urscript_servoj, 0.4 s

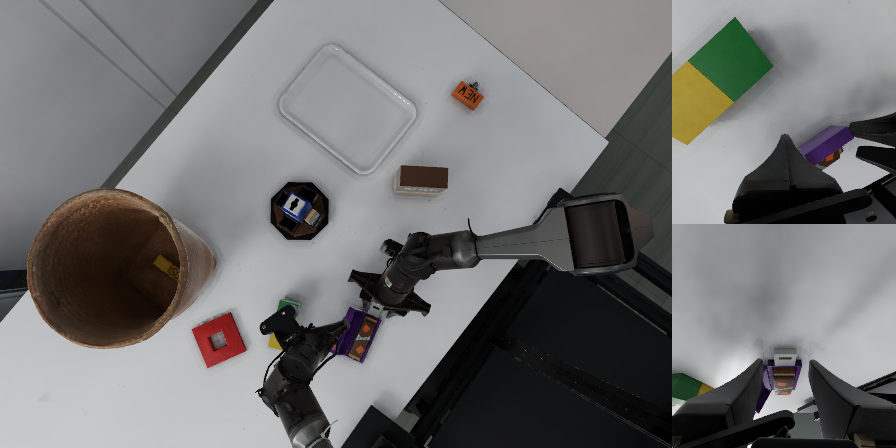R joints 52 114 -62 51 35 81, 201 67 30, -14 49 -86, -97 -26 0, 47. L joints -13 99 -49 -24 46 17, 262 183 51, -4 -26 -96, -26 -93 26, 0. Camera 335 44 938, 5 -6 -100, -77 -64 0
servoj([0.8992, 1.9954, -1.0900, 0.8941, 0.6043, 1.4166]) # right
rq_move(134) # right
servoj([-0.2306, 1.7233, -0.8568, -0.4123, 0.7991, 0.3036]) # left
rq_move(255) # left

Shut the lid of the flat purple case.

servoj([0.9156, 2.0276, -1.0875, 0.9455, 0.5655, 1.3668]) # right
rq_move(133) # right
servoj([-0.2550, 1.7554, -0.8280, -0.4354, 0.7414, 0.3247]) # left
